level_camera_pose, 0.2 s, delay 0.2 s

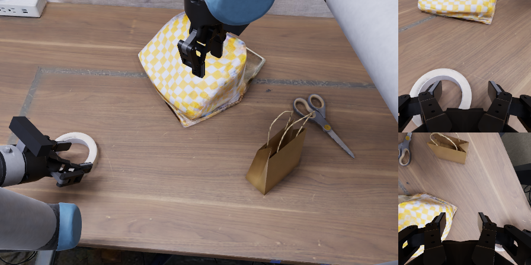R 15 529 492, 0 100 0, -56 0 -83, 48. L -267 777 437, 50 70 51, 72 -1 -69, 68. Camera 847, 0 84 54, 100 0 0
R504632373500600500444500417048 L433694359550570551572499431068

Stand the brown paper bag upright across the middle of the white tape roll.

R507635375500600500442500418048 L433693359550570551572500431068
